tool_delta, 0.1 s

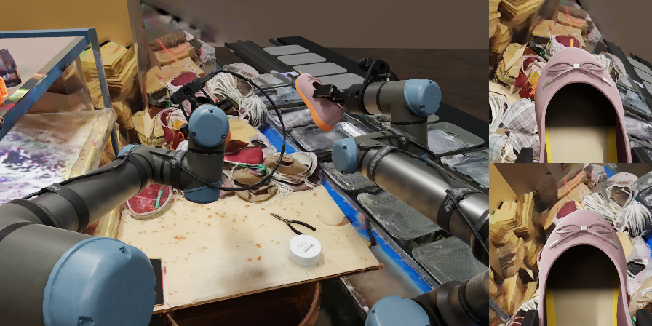R 225 402 964, -47 33 82, 84 47 29, 69. L -105 423 906, -13 33 94, 84 -47 28, 69. Camera 910, 0 54 84, 100 0 0

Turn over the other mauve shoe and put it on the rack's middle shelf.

R500500500501500500460 L500500499500500500460
